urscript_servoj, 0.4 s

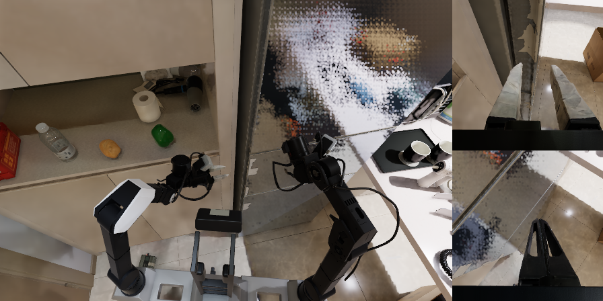R joints 27 96 -110 69 -46 52, 347 -302 363, 62 -45 -64, -60 -80 -3, 0. L joints -31 104 -50 -41 -30 15, 355 13 249, 42 -87 -27, -90 -44 -1, 34. Camera -94 -30 1048, 57 4 -82, 6 -100 -1
servoj([0.4710, 1.6771, -1.9225, 1.2026, -0.7998, 0.9031]) # right
rq_move(255) # right
servoj([-0.5403, 1.8093, -0.8694, -0.7080, -0.5180, 0.2547]) # left
rq_move(170) # left

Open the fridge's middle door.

servoj([0.4865, 1.7009, -1.9522, 1.2311, -0.8117, 0.9183]) # right
servoj([-0.5734, 1.9107, -0.9527, -0.7170, -0.5446, 0.2592]) # left
rq_move(172) # left
